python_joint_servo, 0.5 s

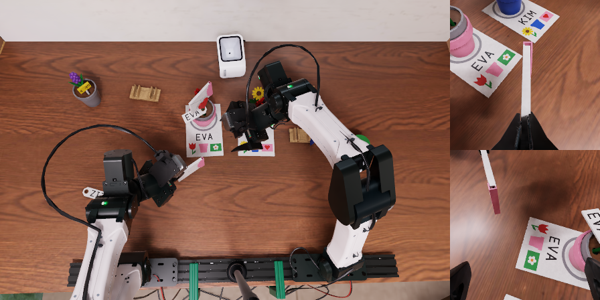R joints 20 115 91 -55 -48 -86, 342 9 158, -16 73 -66, 94 31 12, 87. L joints 1 57 29 -28 40 43, 241 145 140, 44 -62 -65, -82 -58 0, 6. Camera 32 51 926, 33 -3 -94, -2 -100 3
right.servo_j([0.356, 2.012, 1.585, -0.967, -0.835, -1.508])
right.gripper.move(0.087)
left.servo_j([0.019, 1.001, 0.512, -0.493, 0.694, 0.758])
left.gripper.move(0.006)

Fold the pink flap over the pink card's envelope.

right.servo_j([0.203, 1.773, 1.273, -0.806, -0.906, -1.368])
right.gripper.move(0.088)
left.servo_j([-0.097, 1.086, 0.590, -0.374, 0.624, 0.617])
left.gripper.move(0.000)
